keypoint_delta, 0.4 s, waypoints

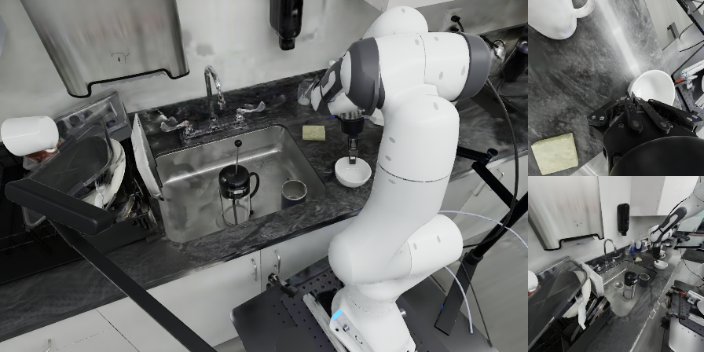R 296 819 801, 14 96 -23, -16 -21 -96, 7. Camera 863, 0 75 66, 100 0 0

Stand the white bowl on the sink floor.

R501453499498499494500502507
